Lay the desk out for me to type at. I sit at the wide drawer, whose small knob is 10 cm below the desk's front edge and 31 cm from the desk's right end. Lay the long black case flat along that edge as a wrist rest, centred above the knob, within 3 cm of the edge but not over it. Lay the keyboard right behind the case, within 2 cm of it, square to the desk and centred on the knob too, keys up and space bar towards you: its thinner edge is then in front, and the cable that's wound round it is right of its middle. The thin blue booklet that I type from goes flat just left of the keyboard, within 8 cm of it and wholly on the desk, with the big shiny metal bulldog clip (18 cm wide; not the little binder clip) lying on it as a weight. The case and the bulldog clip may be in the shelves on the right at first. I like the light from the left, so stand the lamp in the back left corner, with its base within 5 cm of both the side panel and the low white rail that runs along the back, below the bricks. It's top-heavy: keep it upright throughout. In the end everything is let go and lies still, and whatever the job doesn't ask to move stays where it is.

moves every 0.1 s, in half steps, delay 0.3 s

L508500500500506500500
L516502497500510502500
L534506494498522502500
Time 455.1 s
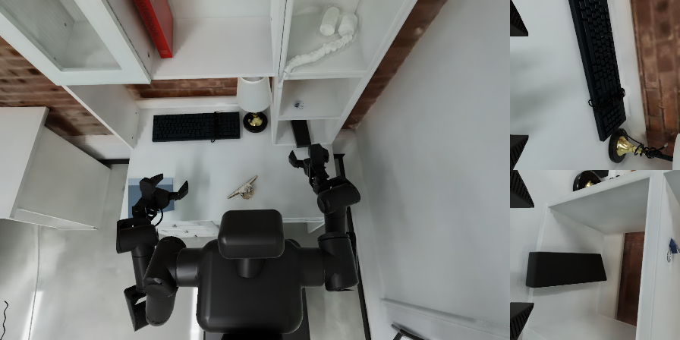C569 R555761375486558580598498518108e577755256 L417764344525558578596499471108e414748216

L550508491498534502500
L554508491498538504500
L556512489496538504500
L558510489496540504500
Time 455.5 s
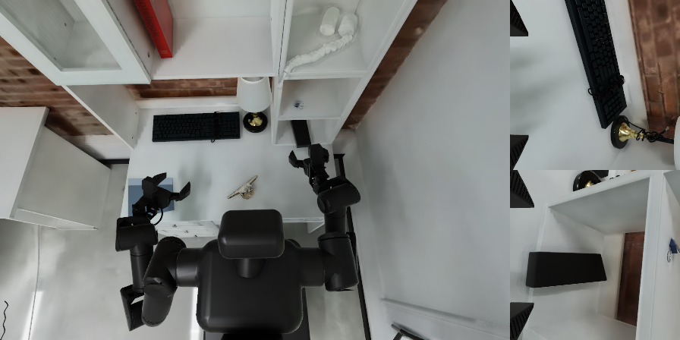C569 R555761375486558580598498518108e577755256 L422764343533558575591500460108e410746216

L558508491498540504500
L556506493498540504495
L556508491498540504495
L556506493498540504494
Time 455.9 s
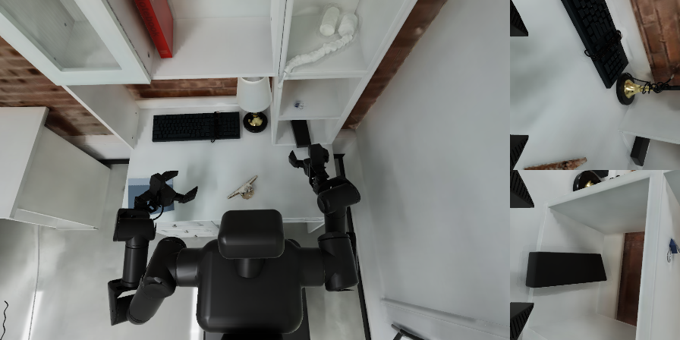C569 R555761375486558580598498518108e577755256 L433765341551560562577502436108e399741220

L558506491498540504500
L558504493498540504500
L558506493498538504500
L556506493500538504500
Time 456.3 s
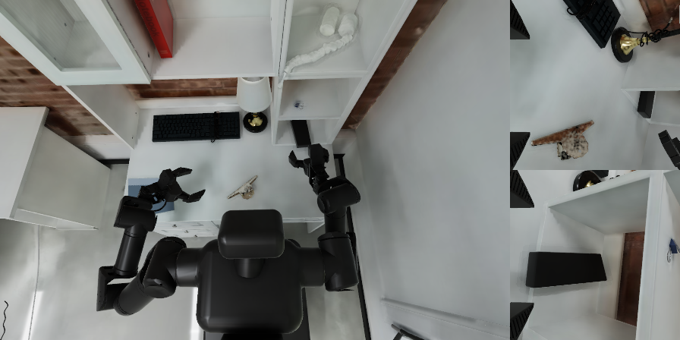C569 R555761375486558580598498518108e577755256 L445766339564562545555503417103e389737229

L558506491498540504500
L556506493498540504500
L556504495500540504500
L556506493498540504495
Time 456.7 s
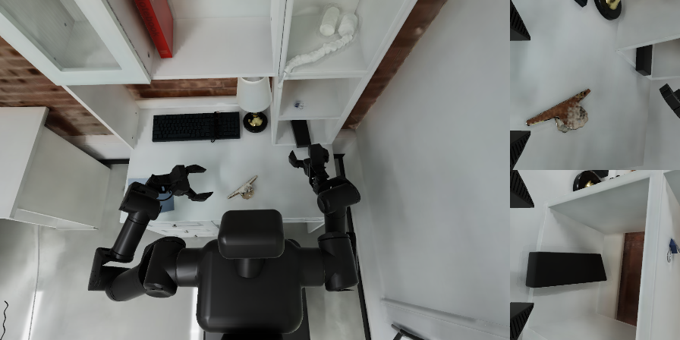C569 R555761375486558580598498518108e577755256 L457767337572564525530504405102e383734242

L556504493498540504495
L556502495500540504495
L556502495500540504500
L556504495500540504500
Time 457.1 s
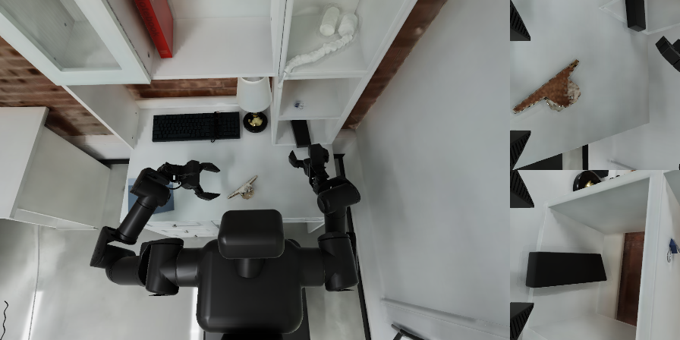C569 R555761375486558580598498518108e577755256 L468769335574567503501503400100e383733258

L558504495500540504500
L552502495498536504500
L544502498498530502500
L534502500500524502500e523484553
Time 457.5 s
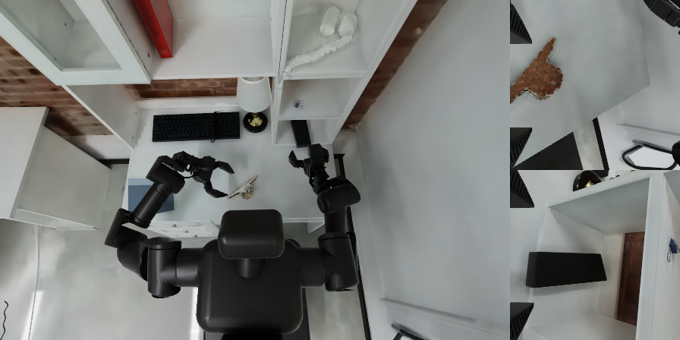C569 R555761375486558580598498518108e577755256 L479769333570569481472502404096e390736274

L520502499500512502500e502478534
L512502501500510504500
L514504497498512502500
L518502497500512500500
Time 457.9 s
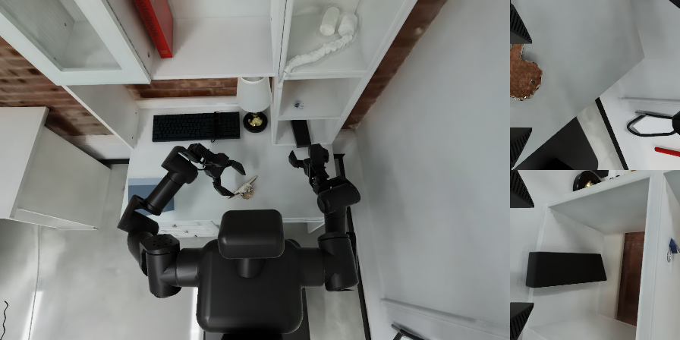C569 R555761375486558580598498518108e577755256 L487770332564569468454501411096e398736285

L512502499500510502500e503480526
L512502499500510502500e499476528
L508502502500508502500
L510502497500508502500
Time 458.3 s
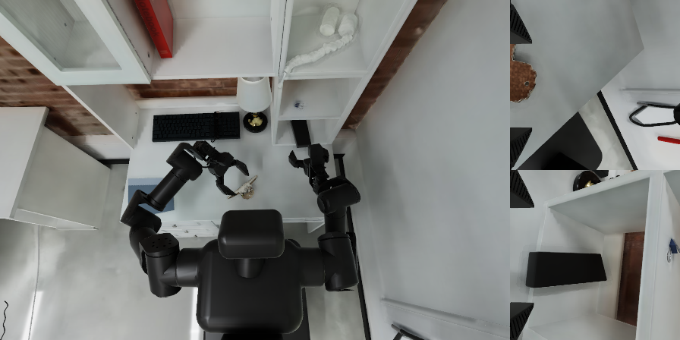C569 R555761375486558580598498518108e577755256 L490770331561570463447501415096e400735290

L510502497500508502500
L506500500e501486516
Le495486510
L496502502
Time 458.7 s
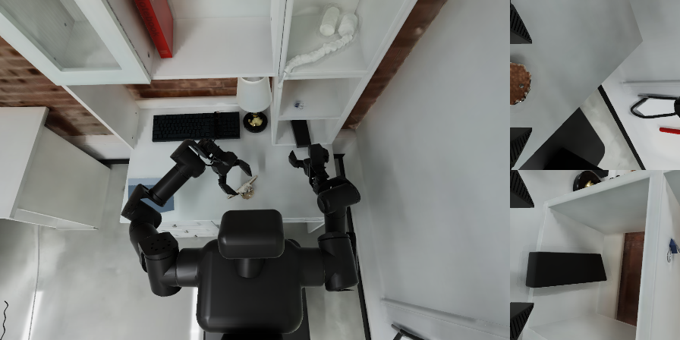C569 R555761375486558580598498518108e577755256 L492770331558571459442500418096e401732294

hold
hold
hold
hold
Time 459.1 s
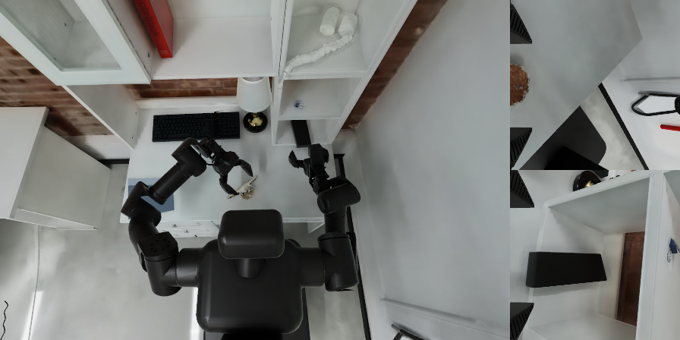C569 R555761375486558580598498518108e577755256 L493770331557571458441500419096e401731295

L502508500
L502514498
L504532496500504500500
L508548492
L509558490e508504502
L507560490498502500500e508504504
L502554494
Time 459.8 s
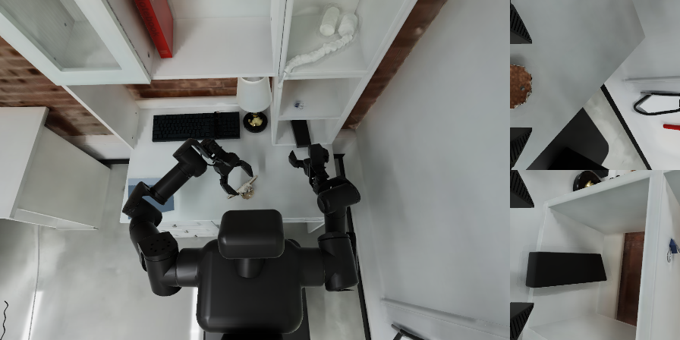C569 R555761375486558580598498518108e577755256 L493774331557571458440501420096e402731295

L504548496
L504528494498502500460
L502512494498502500460
L500502498498500500460
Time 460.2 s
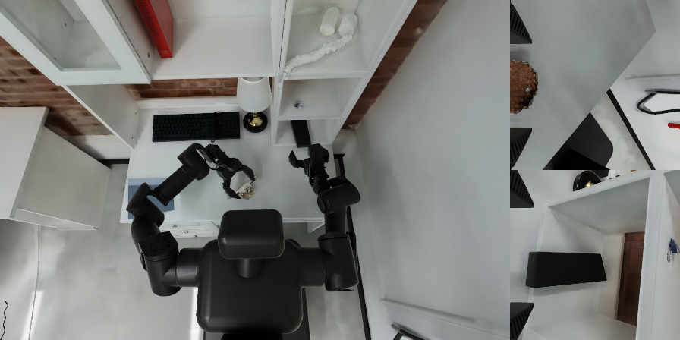C569 R555761375486558580598498518108e577755256 L494785330556571458439501421096e404733295

L500502498500500500460
L500502498500500500460
L500502498500500500460
L500502498500500500460
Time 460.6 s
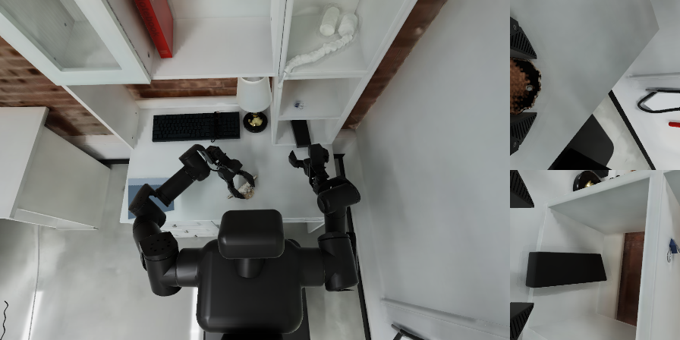C569 R555761375486558580598498518108e577755256 L495787330556571457439500421066e405734295

L500494498
L500486498
L500466498
L500450502
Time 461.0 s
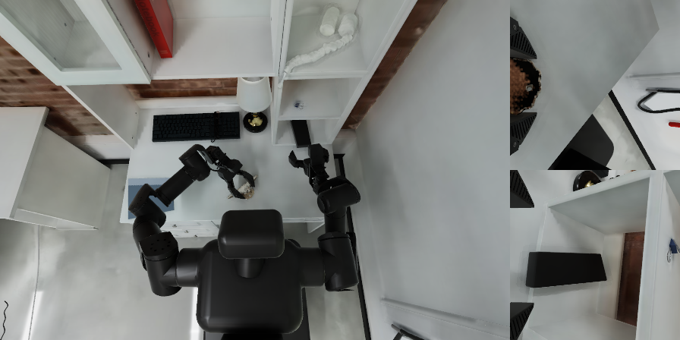C569 R555761375486558580598498518108e577755256 L495787330556571457439500421066e405733295

L500436506
L500432504e483470515
L500456504e487476513
L500486502
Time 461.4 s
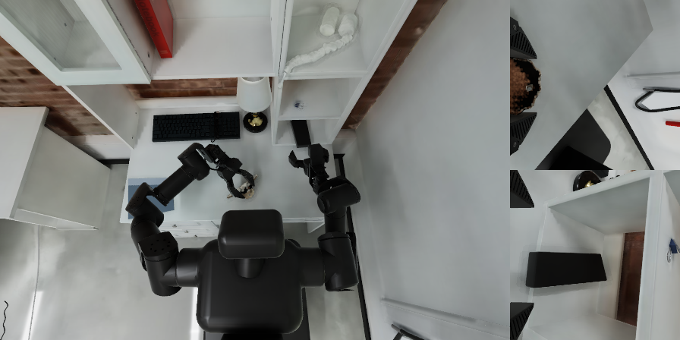C569 R555761375486558580598498518108e577755256 L495781329556570456439499421066e403732295

hold
hold
hold
hold
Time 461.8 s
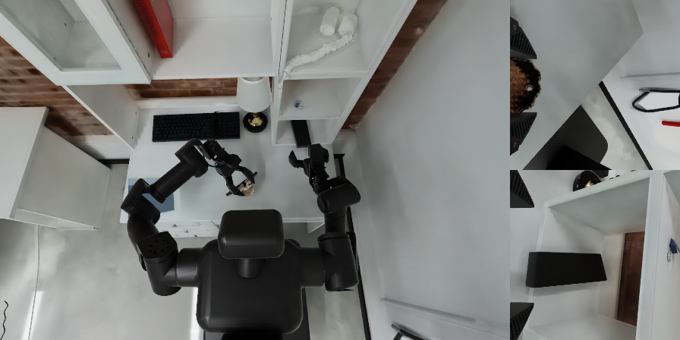C569 R555761375486558580598498518108e577755256 L495774329556571457439500421066e401728297

R500504506 L490498501500494500490
R503506512502500500500 L482498501500490500490
R505514528506502502500 L462500502498478500490
R506524538508504502500 L448500503500470500490
R506536544506502502500e534490494 L432502501500464502490
R506538548508502504500e534488500 L434498497500464500490
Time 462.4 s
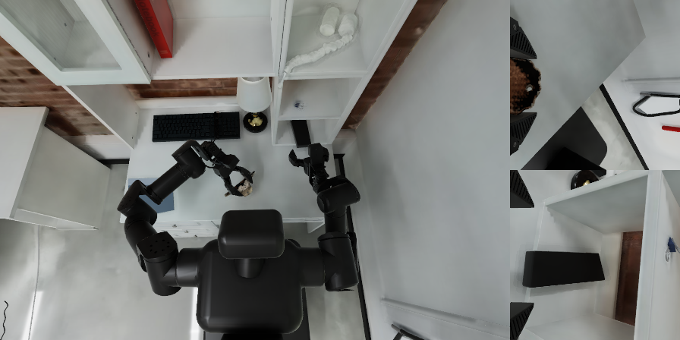C569 R555761378487556582598498518108e578754256 L492774330559571460444500417066e397727294

R513540549508504502500 L432500497500464500490
R506542548506504502500 L432500499500464500490
R507536552508502504500 L432500499500464500490
R507532554510502503500 L432502499500462500490
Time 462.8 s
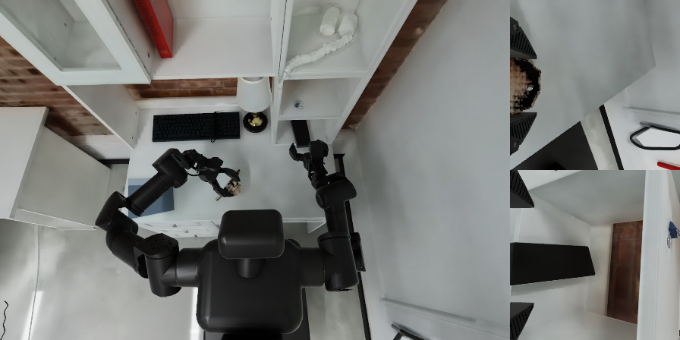C569 R557765387488550586599499515108e582753255 L479774331567571477467500406066e384722281

R506522530 L430502498498462500490
R498510508 L430502496498464502490
Re514494503 L430502498500464502490
Re516494503 L432502497500464500490
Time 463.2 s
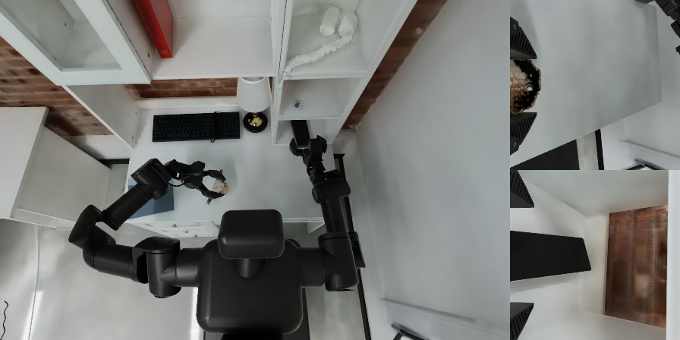C569 R559772397488544589599500513108e582753257 L465774332571570496494500400066e372711268

L430504496498464502490
L430506494498464502490
L432506493498464500490
L431508491496464500490
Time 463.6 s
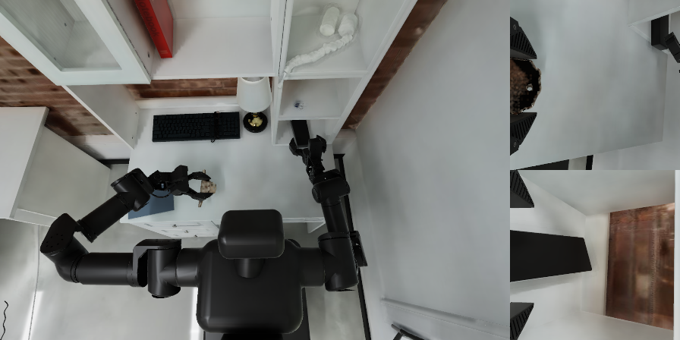C569 R559772398488544589599500513108e584752258 L451773333569570516522501402066e366693258

L431508491496464500490e508426492
L432506493498464500490e510434495
L431508491498464502490
L432506493498464500490
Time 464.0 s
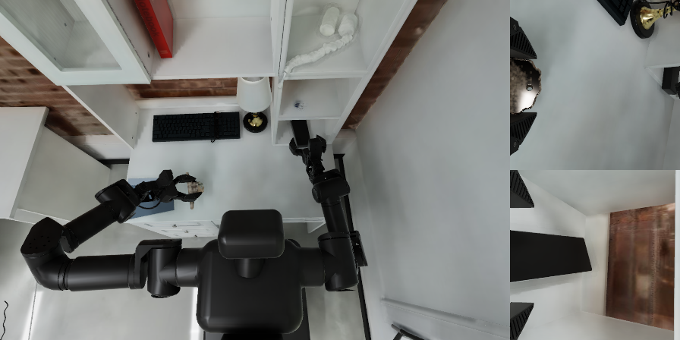C569 R558772398488544589599500513108e584752258 L437773334563570534548500412066e366676253

L432506495498464500490
L430504498498462500490
Re510496501 L432502497498464500490
Re510496503 L432502497500464500490
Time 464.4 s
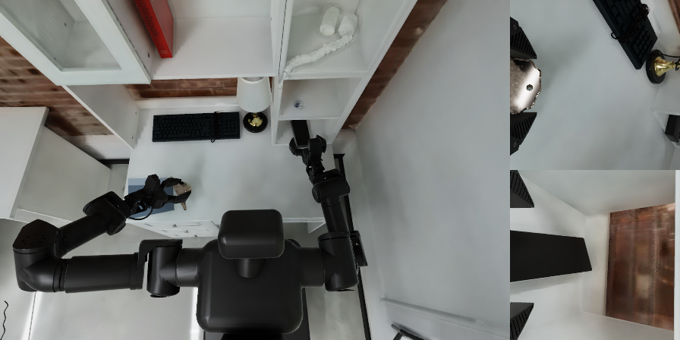C569 R558772398488544589599500513108e584752258 L423774334551570549569500428066e368665251

L434506499500462500490
L434510497500462500490
L436514499500464500490
L434516499500464500490
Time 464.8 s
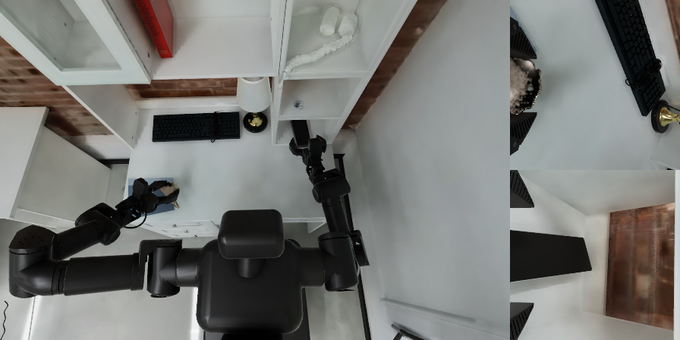C569 R559772398488544589599500513108e585752258 L408774334535571561587500450066e369661248

L436518501500464500490
L442520501500466500490
L466514500500480498490
L474514499500484498490
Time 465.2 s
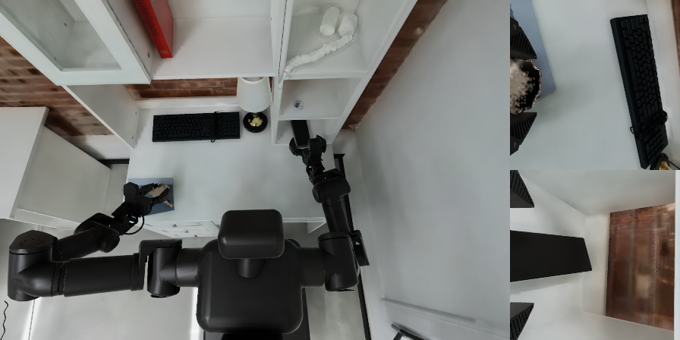C569 R558772398488544589599500513108e585752258 L394777334517571568597500475066e369661247

L470514504502482500490
L472514501502484500490
L480510501500490500490
L486512501500494500490
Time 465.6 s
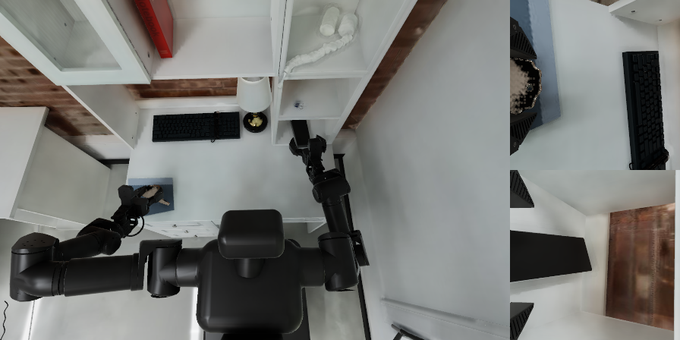C569 R558772398488544589599500513108e585752258 L386780334506571570600500492066e368664247

L492514502
L494514502500496500490
L494510502
L496510500500498500490
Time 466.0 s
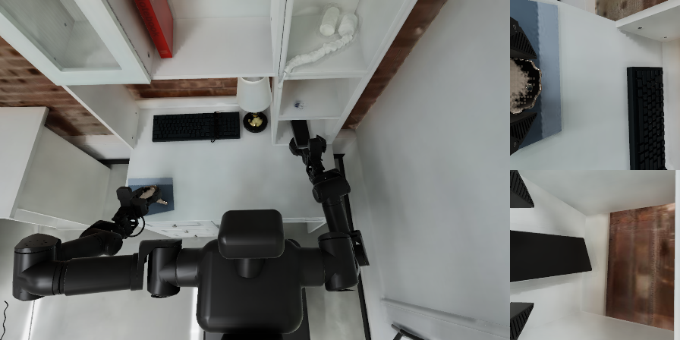C569 R558772398488544589599500513108e585752258 L382783334501571570600500499066e367666247

L494512500500496500490
L494512500
L498508500
L498504500
